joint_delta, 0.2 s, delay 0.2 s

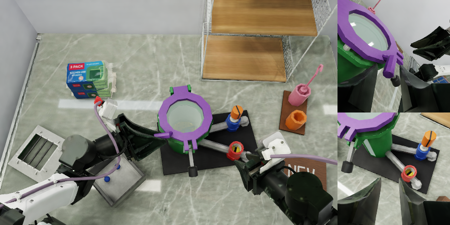R joints 39 31 31 -22 6 3, 204 -157 198, 78 50 -36, 54 -84 -1, 29. L joints -25 79 19 66 39 -49, 254 54 197, 46 -89 9, -66 -27 70, 34. Camera 6 -4 869, 43 5 -90, 5 -100 -3

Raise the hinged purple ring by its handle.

R479506500515436467501 L499505499513499496481
